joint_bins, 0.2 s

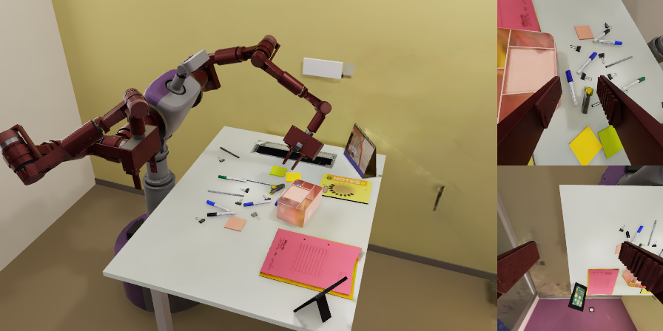R joints 118 25 -43 -113 137 116 -135, 182 -473 417, 0 1 -100, -1 100 1, 92. L joints 133 -99 -75 -55 -51 -87 -58, 526 109 178, -36 -55 -75, -93 30 23, 40. Camera 918 -1470 1279, -29 77 -56, 94 35 0

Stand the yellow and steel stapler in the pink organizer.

128 128 128 128 128 128 128 255 127 127 126 125 133 132 125 111
